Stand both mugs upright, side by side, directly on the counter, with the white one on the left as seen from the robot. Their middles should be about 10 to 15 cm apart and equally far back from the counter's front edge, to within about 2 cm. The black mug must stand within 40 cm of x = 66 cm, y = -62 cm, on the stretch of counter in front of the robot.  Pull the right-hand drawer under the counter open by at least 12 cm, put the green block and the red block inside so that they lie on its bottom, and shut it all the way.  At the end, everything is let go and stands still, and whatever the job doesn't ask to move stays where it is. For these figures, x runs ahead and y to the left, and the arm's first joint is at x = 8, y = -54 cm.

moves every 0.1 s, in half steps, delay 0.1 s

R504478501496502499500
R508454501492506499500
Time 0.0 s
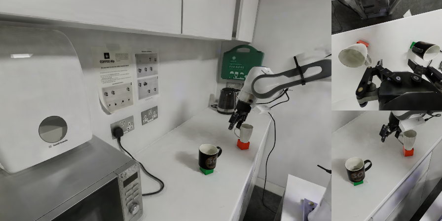C521 R592605447475597499425481436088e683513358

R532416505482514499493
R553382512472520500493
R599398528466526499489
R633424541462528500495
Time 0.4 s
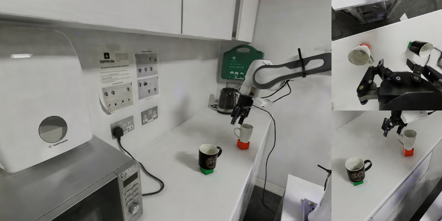C521 R594598448476597494423477441081e683513358

R656470551462528498491
R662502554462526498495
R659522555464522498492
R655530559464520498495
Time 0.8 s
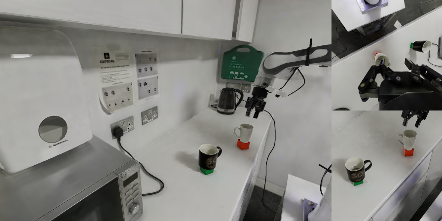C521 R617590454474595481415468458071e685513359

R651542556464518498492
R647552555464520498495
R628566546472526508492
R610578537479532517500
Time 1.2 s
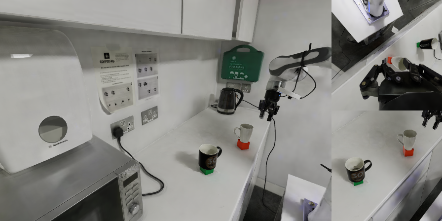C521 R644598463470590467410462478062e681513368

R585586523491540529493
R567590512504548539500
R550602502513552545494
R538608490517556545500
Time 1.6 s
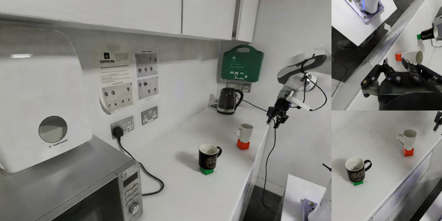C521 R658611467451582471414448499054e679513375

R527616484519558546493
R519620481519558546500
R513626482519558546493
R513634484518558543500
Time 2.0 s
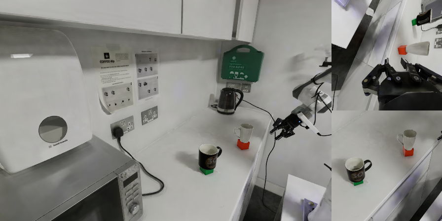C521 R663626466429570493430430516047e682513374

R509638491516556539495
R509642495515554535500
R493624507508536524500
R483608520504518511500
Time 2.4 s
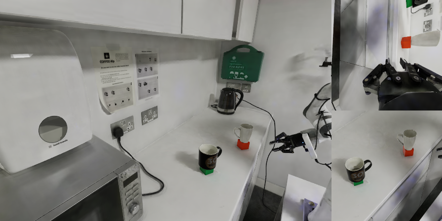C521 R662645464416547527460413528041e675516390

R482572522502506502500
R489536521
R499508518
R505494517506500503500
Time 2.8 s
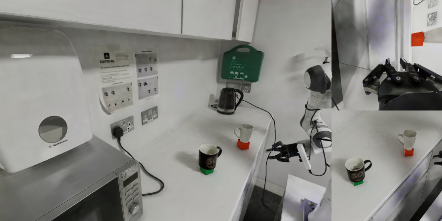C521 R659658465417546531463412531041e667523406

R504488513506500503500
R504490511506500503500
R505494507
R503496505
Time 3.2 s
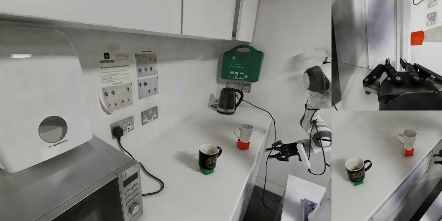C521 R660657466416545531463412529041e667524407

R500500500
hold
R496502499
hold
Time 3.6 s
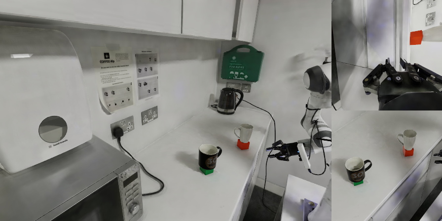C521 R660656467416544532464411528041e668524407

hold
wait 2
R493512509
R483524516
R474534522
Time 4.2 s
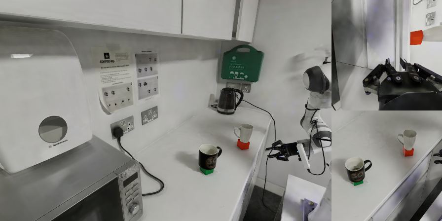C521 R659657467416544532464411528041e667524408

R468540523
R465536527
R463532529
R472534522
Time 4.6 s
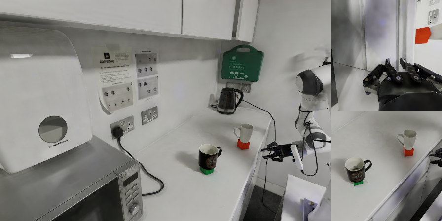C521 R655661471416544533465411528041e665527412

R481536515
R491532507
R500530502
R504526499
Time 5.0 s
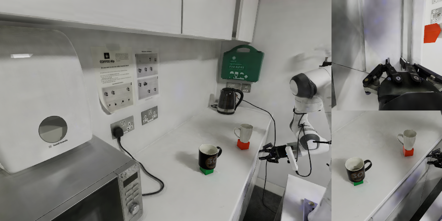C521 R651666474416543532465411528041e662531416

R507532497
R507536497
R509542495497500495500
R509548493495500493500
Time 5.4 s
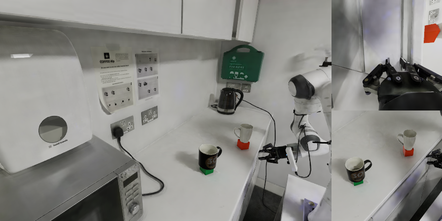C521 R651666474415541533467409527041e662533418

R511550494495500491500
R511550494493498491500
R511550494494498489500
R511550494492498489500
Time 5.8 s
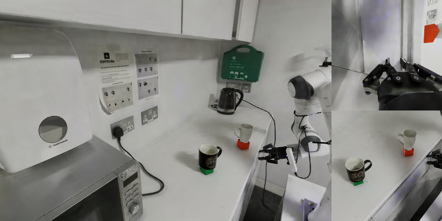C521 R651666474414538534469408526041e662534419

R511550494492498489500
R511550494492498489500
R511550494492498489500
R511550494492498487500
R511550494492498487500
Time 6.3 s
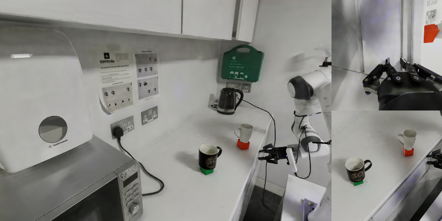C521 R651666474414538534469408526041e662534420

R523558485492498487500
R532566477492498487500
R553568462492498487500
R571570446492500487500
R592570431490500484500
R606570419489500482500
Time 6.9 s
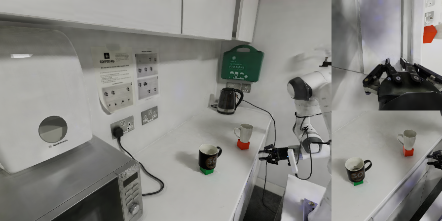C521 R652666473413535534471407523042e664535421

R615570411487500482500
R617572409487500480500
R617572409487500480500
R613572412485500479500
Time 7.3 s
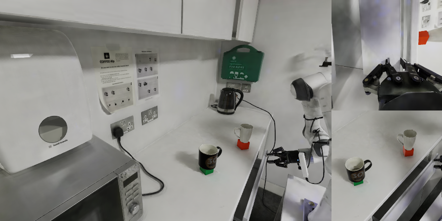C521 R662666465412534534472407523042e670536423

R611572414485500479500
R608574416485500479500
R606574419485500477500
R603574421485498477500
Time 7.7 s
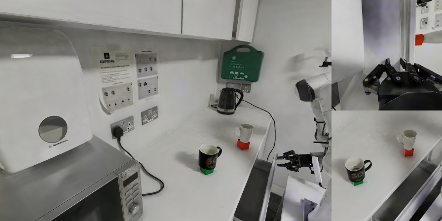C521 R673666456413534535473406523042e676538424

R583574436485496477500
R564574451485496479500
R546574465485494479500
R537574473483494479500
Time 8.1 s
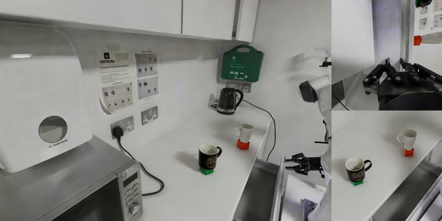C521 R681666451413534537473406523042e680539424

R532574475483494479500
R532574475483494477500
R532574475483494477500
R532574475483494477500
R525552480483494477500
R519530485483494477500
R512494490483494479500
R505456495483494479500
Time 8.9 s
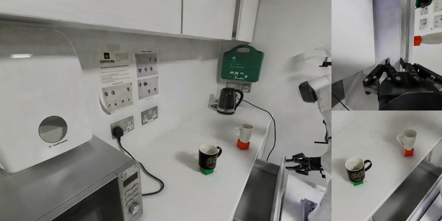C521 R681666451413535536472407523042e679538424

R497412495485492477500
R485368496489490480500
R461356502490480472500
R438358507489470464500
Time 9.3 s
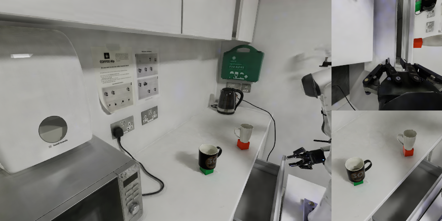C521 R683658450416549525458414527041e675528412

R416362519494462463500
R397350540502456464500e636452189
R389334560511452465500
R397330565514452462500
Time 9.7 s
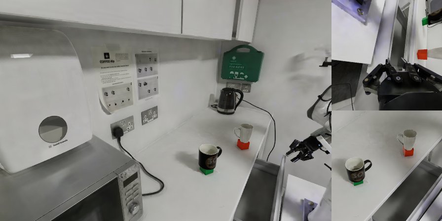C521 R676648447427568495433431526041e680515382

R416350546511456457500
R434384522501458452500
R437414502492456448500
R436430494486452447500
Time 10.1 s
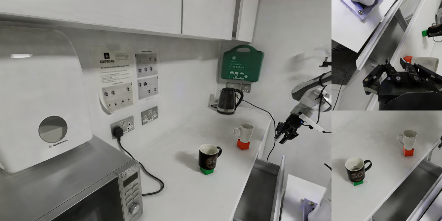C521 R662626454446582481416446502041e687514361

R419434487491456452500
R401434485498460459500
R381440469507466471500
R365446455513470480500
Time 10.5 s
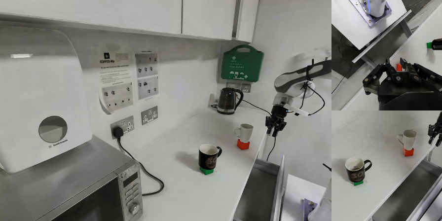C521 R647616452471591469408465482041e684513361

R358454437519474485500
R355460429520476487500
R354468423524476490500
R354476425526476492500
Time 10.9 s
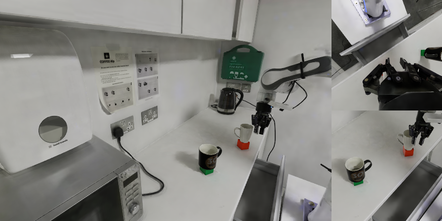C521 R624609444484594470410473465041e683513358

R352482426525478494500
R351484428525478494500
R347484432525478494500
R344480435523478495500
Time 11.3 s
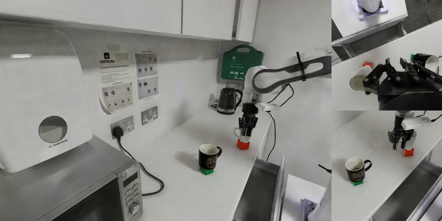C521 R600606432492597479416482449041e682513356

R339476440523478495500
R334478446523478494500
R332482449523478494500
R328486451524478492500
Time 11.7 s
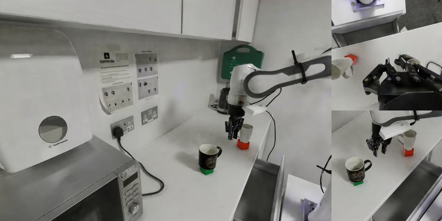C521 R577603419496599488424489436041e676512358

R331506453519480493500
R333522454517484495500
R360540466512492498500
R384548478508498499500
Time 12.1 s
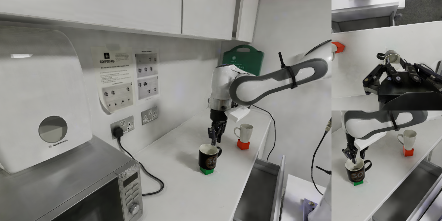C521 R557602410500600496431497428041e665512363

R424534494506502501500
R455516505506504501500
R474500508506504503500
R483490505508504503500
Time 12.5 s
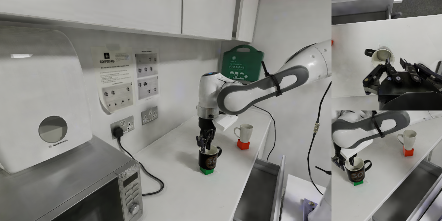C521 R545610407502600497433499426041e653514369

R487488504508502503500
R489490504508502503500
R492494501
R496498499
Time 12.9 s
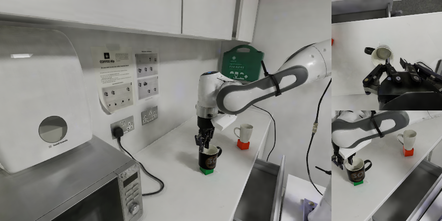C521 R543609408501600499432500426041e653514369

hold
hold
R504500503
R504500503
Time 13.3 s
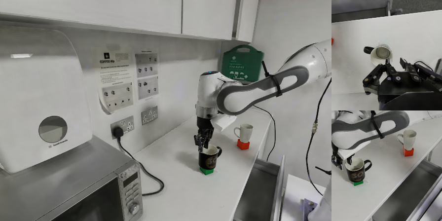C521 R542608407501600500432500427041e653514369

R504500501
hold
hold
hold
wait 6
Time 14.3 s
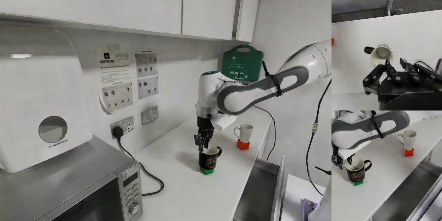C521 R543608408501600500432500427041e653514369

hold
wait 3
R501526504
R503552507
R503574507
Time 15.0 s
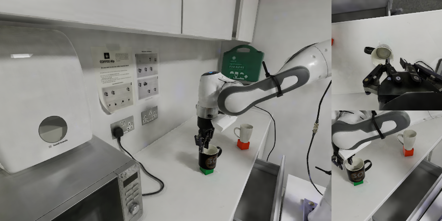C521 R543609408500600500432500427041e653514369

R501582504
R497566504
R493542503498500498460
R491520503498500498460
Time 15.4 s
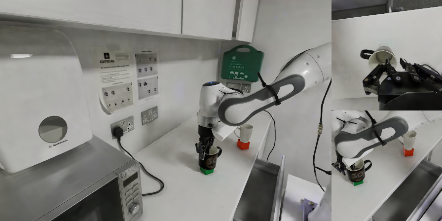C521 R544619408500600500431500427040e652514370

R491508503498500500462
R490504502500500500472
R490504502500500500482
R491504503500500498492
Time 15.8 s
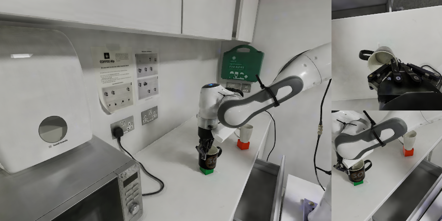C521 R544621408500600500431500427007e651514370

R494504501498500498495
R494504501498500498495
R494504501498500498495
R494504501
R494504501
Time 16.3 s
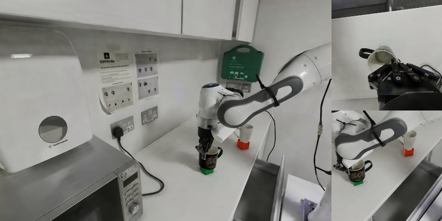C521 R544621408500600500432500427006e651514370

R496506499
R498506498
R500490498
R503474496
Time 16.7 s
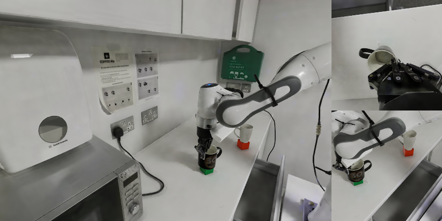C521 R543621409500600500432500427006e650515371

R505452497
R505430495
R507434495
R509444495
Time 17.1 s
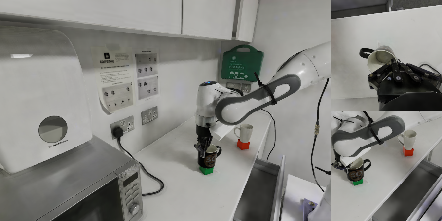C521 R542618409501600500432501427006e650515371

R513458496
R515466494
R515468494
R513470494
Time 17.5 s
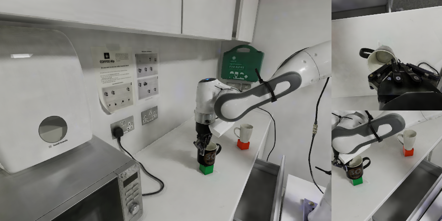C521 R542615409502600500432501427005e650515371

R511478494
R507488495
R503500496
R502508498
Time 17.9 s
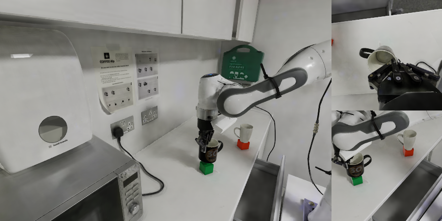C521 R543611408501600500431501427005e653514369

R502510500
R502510500
R498506500
R496504501
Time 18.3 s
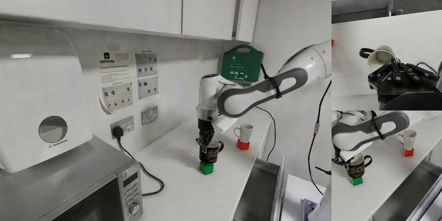C521 R544611408502600499431501427005e653514369

R496502501
R494502501
R494502501
R494502501
R494502501
R494502501
R496502501
hold
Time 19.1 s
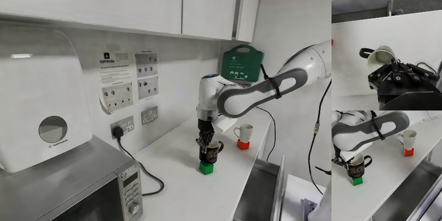C521 R544611408501600499432500427005e653514369

hold
hold
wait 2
R499498508500492500495
R497498518500482500495
